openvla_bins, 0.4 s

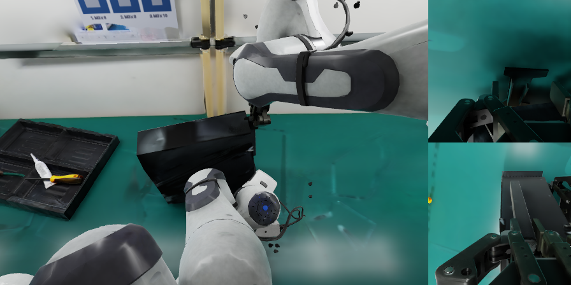R 108 -55 705, -6 54 84, 11 84 -54, 19. L 84 185 870, -5 15 99, -99 12 -6, 62. Camera 795, -3 -66 -75

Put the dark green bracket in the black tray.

128 128 128 128 128 128 0 128 128 128 128 128 128 179
